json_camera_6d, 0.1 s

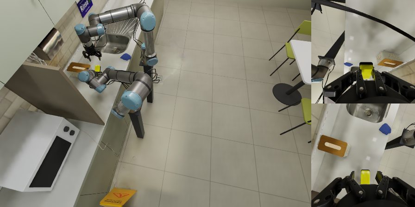R -534 -385 1339, 1 48 88, 99 -11 5, 79. L -521 -268 1336, -8 -27 96, -99 10 -6, 33. Camera 1293, 0 -49 -87
{"right": {"position": [-0.534, -0.385, 1.339], "rotation": [-0.123, -0.869, 0.479, 0.992, -0.111, 0.054], "gripper": 0.079}, "left": {"position": [-0.521, -0.268, 1.336], "rotation": [0.083, 0.957, 0.277, -0.993, 0.102, -0.058], "gripper": 0.033}}

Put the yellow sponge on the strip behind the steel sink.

{"right": {"position": [-0.534, -0.385, 1.339], "rotation": [-0.123, -0.869, 0.479, 0.992, -0.111, 0.054], "gripper": 0.079}, "left": {"position": [-0.523, -0.279, 1.345], "rotation": [0.086, 0.958, 0.274, -0.993, 0.105, -0.058], "gripper": 0.000}}
